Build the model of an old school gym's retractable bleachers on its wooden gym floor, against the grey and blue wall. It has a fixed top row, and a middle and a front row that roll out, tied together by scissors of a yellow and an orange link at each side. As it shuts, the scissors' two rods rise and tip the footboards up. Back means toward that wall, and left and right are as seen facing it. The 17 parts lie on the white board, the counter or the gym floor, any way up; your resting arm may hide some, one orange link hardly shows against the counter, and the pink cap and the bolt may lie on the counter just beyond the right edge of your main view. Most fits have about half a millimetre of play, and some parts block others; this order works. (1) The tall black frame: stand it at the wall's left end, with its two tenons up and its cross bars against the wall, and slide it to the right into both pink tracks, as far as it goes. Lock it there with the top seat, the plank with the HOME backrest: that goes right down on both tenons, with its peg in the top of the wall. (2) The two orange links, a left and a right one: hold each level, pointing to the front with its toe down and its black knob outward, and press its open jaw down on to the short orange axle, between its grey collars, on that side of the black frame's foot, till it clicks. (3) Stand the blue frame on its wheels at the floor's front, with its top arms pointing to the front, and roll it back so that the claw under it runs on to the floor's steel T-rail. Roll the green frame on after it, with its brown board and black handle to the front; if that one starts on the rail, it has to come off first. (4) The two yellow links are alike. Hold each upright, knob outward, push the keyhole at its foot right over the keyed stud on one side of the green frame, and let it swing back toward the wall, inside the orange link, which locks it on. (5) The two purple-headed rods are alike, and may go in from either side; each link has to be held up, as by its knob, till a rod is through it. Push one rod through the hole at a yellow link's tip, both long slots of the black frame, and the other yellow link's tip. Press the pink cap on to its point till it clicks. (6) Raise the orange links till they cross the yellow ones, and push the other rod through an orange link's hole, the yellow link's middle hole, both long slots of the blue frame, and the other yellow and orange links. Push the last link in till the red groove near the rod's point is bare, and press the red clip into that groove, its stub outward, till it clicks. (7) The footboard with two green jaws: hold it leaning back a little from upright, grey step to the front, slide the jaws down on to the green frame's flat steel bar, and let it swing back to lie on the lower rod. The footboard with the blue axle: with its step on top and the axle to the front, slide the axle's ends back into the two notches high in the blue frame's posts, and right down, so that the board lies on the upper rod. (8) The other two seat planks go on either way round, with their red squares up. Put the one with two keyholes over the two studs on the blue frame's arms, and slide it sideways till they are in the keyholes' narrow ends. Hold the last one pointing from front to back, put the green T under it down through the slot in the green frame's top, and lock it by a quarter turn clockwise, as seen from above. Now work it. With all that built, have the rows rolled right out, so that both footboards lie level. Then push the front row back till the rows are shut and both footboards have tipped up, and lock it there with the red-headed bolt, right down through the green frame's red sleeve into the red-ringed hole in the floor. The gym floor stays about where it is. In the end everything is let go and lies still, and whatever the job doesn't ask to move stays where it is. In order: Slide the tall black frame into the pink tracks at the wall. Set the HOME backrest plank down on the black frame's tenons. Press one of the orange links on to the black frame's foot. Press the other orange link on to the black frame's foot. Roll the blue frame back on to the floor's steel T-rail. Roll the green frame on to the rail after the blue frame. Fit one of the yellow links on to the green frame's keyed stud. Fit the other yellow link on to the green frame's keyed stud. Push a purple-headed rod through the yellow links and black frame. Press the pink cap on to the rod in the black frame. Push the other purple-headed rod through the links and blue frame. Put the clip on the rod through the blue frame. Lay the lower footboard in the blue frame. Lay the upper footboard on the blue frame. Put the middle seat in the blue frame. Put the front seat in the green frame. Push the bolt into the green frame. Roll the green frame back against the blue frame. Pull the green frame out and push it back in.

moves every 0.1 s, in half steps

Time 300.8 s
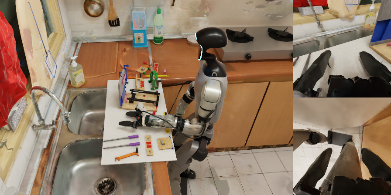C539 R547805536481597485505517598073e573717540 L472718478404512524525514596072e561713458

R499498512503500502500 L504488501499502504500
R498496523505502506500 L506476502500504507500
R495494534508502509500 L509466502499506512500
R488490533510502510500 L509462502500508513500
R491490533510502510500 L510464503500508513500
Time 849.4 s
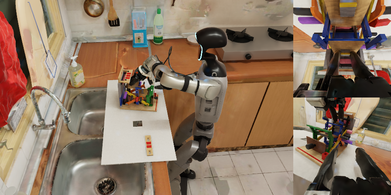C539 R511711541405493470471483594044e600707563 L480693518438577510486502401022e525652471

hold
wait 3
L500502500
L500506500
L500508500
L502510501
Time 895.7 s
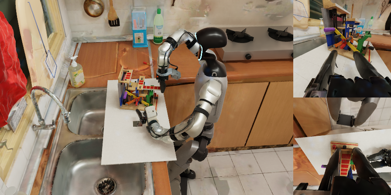C539 R521699512498600502489502401027e546641549 L495710487457500590590497543039e547685431

R500508503
R502508501
R502510501
R502510501
R502508501
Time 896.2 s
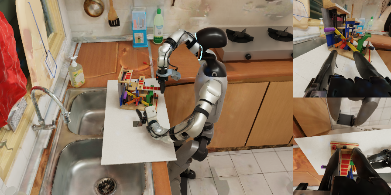C539 R520701513498600503489502401027e546641549 L495710487457500590590497543039e547685431

R502508501
R502508501
R502508501
R503508500
R503506500
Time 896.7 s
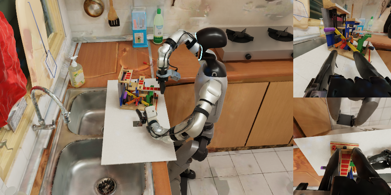C539 R520701512498600503489502401027e545642549 L495710487457500590590497543039e547685431

R502506501
R502504501
R502504501
hold
hold
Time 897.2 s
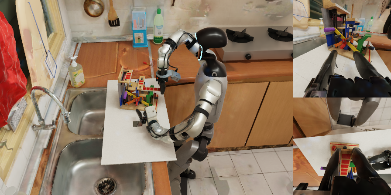C539 R520702513498600503489502401027e545642549 L495710487457500590590497543039e547685431

hold
hold
R501502498500504500490
R501502496501508498490
R501502496501510498490
R502502494500512497490
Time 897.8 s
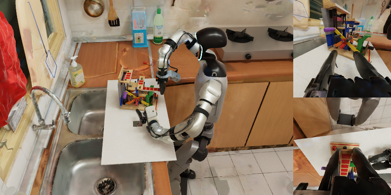C539 R520702512498600504485503401027e545642548 L495710487457500590590497543039e547685431

R499502494498512499490
R502502494498512499490
R500500493498514499490
R500500493500514497490
R500500493500514497490
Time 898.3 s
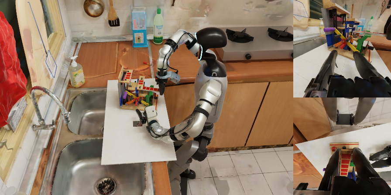C539 R520702511498600503476503403027e545641547 L495710487457500590590497543039e547685431

R502500494501512498490
R499500494500512500490
R499502494498512499490
R499500494498514499490
R500500493498514499490
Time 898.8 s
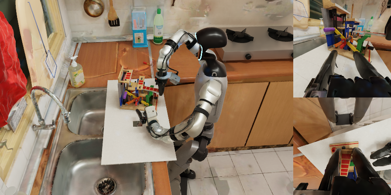C539 R519702510498600504468503405027e545641546 L495710487457500590590497543039e547685431

R500500493498514499490
R500500493498512499490
R499500494500512500490
R499500494500512500490
R499500494498514499490
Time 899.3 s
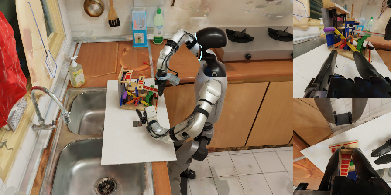C539 R519702509498600504459503409027e545640545 L495710487457500590590497543039e547685431

R499500494498514499490
R499500494500514497490
R499500494501512498490
R498500493498512499490
R498500493498514499490
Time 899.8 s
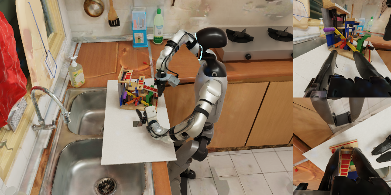C539 R518702508499600504451503413027e545640544 L495710487457500590590497543039e547685431

R498500493498514499490
R498500493498514499490
R498500493498514499490
R496500495498514499490
R495500494498514499490
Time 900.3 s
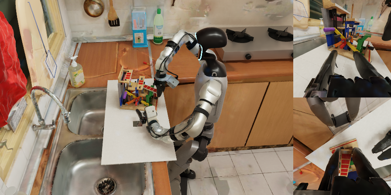C539 R518702508500600504443503418027e545639542 L495710487457500590590497543039e547685431

R495500494498514499490
R495500494500514500490
R496500495500514500490
R496500495498514499490
R496500495498512499490
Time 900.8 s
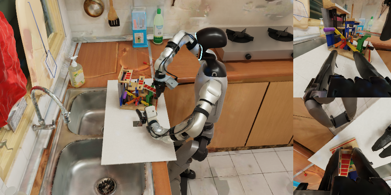C539 R517702507500600505436503423027e545639541 L495710487457500590590497543039e547685431

R496500495498514499490
R495500494498514499490
R495500494498514499490
R495500494498514499490
R496500495498514499490
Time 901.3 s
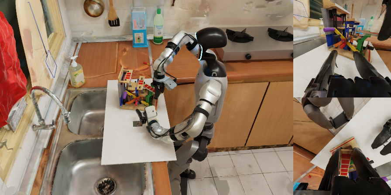C539 R516702506500600504429504429027e545639539 L495710487457500590590497543039e547685431

R496500495497514500490
R496500495499514502490
R496500495500512500490
R496500495500512500490e494508498
R494500495498514499490e493510500
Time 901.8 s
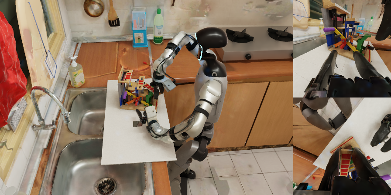C539 R516702505500600504423503436027e545640538 L495710487457500590590497543039e547685431

R494500495498514499490
R500500500500500500490
R500500500500500500490
hold
hold
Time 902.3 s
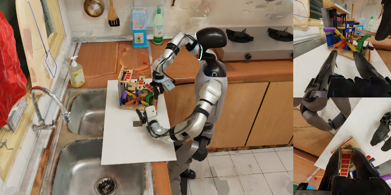C539 R515702505501600504422503438027e544640538 L495710487457500590590497543039e547685431

hold
R497500498500506500490
R495498496500510500490
R495498496500512500490
R497498498498512499490
R495498496498512499490
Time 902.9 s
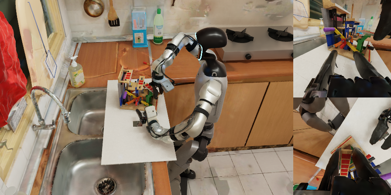C539 R515702505501600505418503443027e544640537 L495710487457500590590497543039e547685431

R495498496498514499490
R495498496498514499490
R495498496497512500490
R495498496497512500490
R495498496498514499490
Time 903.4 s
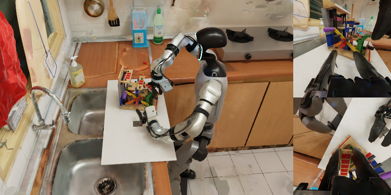C539 R514702504501600504414503449027e544641536 L495710487457500590590497543039e547685431

R494498495498514499490
R492498497498514499490
R494498498497514500490
R494498498497512500490
R495498496497512500490
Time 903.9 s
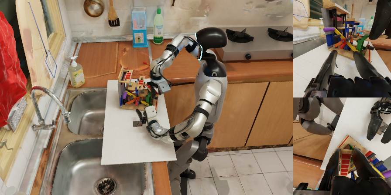C539 R513702504501600504410503458027e543641534 L495710487457500590590497543039e547685431

R495498496500512500490
R494498498500514500490
R494498498498514499490
R494498498498514499490
R494498498498514499490
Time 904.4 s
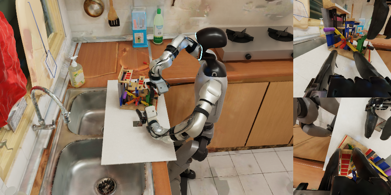C539 R512702503501600504406503466027e543642533 L495710487457500590590497543039e547685431

R493498500500514500490
R493498500500514500490
R493498500499514502490
R493498500497514500490
R493498500498514499490
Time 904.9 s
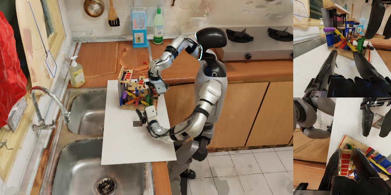C539 R511702503502600503404502473027e543642532 L495710487457500590590497543039e547685431

R493498500498512499490
R493498500500512500490
R492498501500514500490
R492498501500516500490
R492498501500516500490
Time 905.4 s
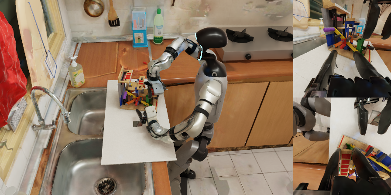C539 R509702503502600504402503483028e543643530 L495710487457500590590497543039e547685431

R492498501499514502490
R493498502497512500490
R493498502498512499490
R492498501498514499490
R492498501500516500490
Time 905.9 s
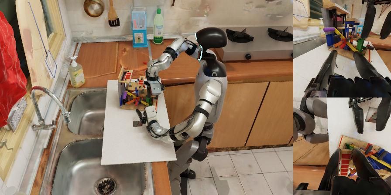C539 R508702503502600503400503491028e542644528 L495710487457500590590497543039e547685431

R490498503500514500490
R490498503500514500490
R493498502499512502490
R493498502499514502490
R493498502500514500490
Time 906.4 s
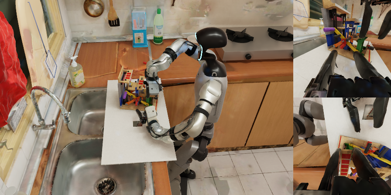C539 R507702503502600503400502500027e542645527 L495710487457500590590497543039e547685431

R492498501498514499490
R490498503500514500490
R493498502499512502490
R492498504499512502490
R492498504498514499490
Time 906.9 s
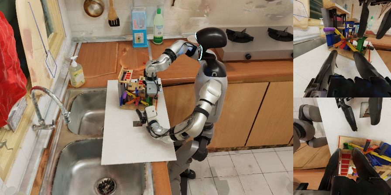C539 R506702503503600503400502508028e542646526 L495710487457500590590497543039e547685431

R490498503498516499490
R490498503500514500490
R493498502500508500490
R496498502
R498498503
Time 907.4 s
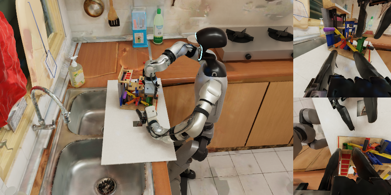C539 R506702503503600503401503515027e542647524 L495710487457500590590497543039e547685431

R498498503
hold
hold
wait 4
R497498500500504503490
R496498502500506503490
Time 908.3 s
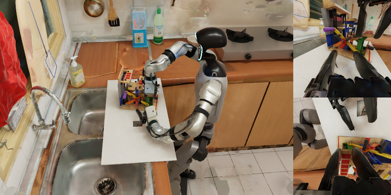C539 R506702503504600502401503515028e542647524 L495710487457500590590497543039e547685431

R494498501499508502490
R496498499500508500490
hold
hold
hold
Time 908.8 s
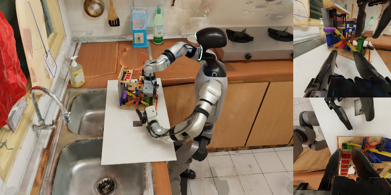C539 R505702503503600502402503519028e541647524 L495710487457500590590497543039e547685431

hold
R498500499500500500514
R500500500500500500513
R500500500500500503511
hold
hold
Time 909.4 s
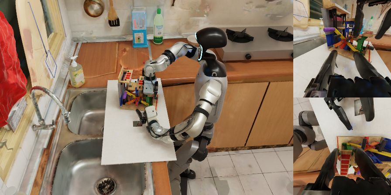C539 R505702503503600502402502519039e541647524 L495710487457500590590497543039e547685431

hold
hold
hold
R499478502
R497458500500500497500
R496442502
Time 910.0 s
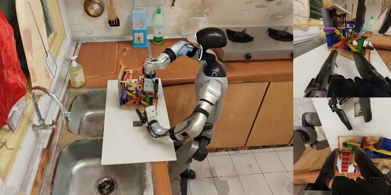C539 R505697503504600501402504520039e542646523 L495710487457500590590497543039e547685431

R491438506
R496460505
R496484505
R498498503
R496498505
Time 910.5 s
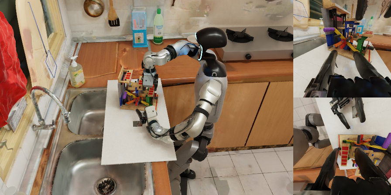C539 R505691503504600501402504520039e544644522 L495710487457500590590497543039e547685431

R498500503
R498500503
hold
R484478511488506509495
R468456519475510516495
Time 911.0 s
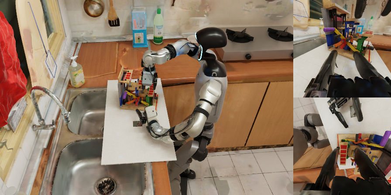C539 R503689505501600498402501522037e544643524 L495710487457500590590497543039e547685431

R462442521467514521500
R466446515466512519500
R468448516464512521500
R468450516463512520500
R472456514464514518500
